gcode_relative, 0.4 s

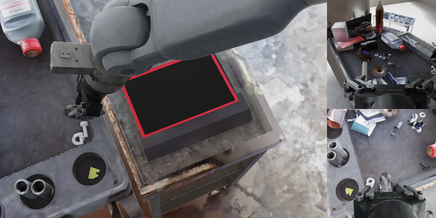R 379 136 44, 4 38 -92, 99 -10 0, 27. L 291 455 174, 73 -33 -59, -38 -92 5, 102. Camera 79 25 865, 31 -6 -95, -18 -98 0

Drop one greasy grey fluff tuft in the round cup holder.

T1 G91 G1 X-22.8 Y1.5 Z-0.9 A0.0 B0.0 C0.0 S21.4
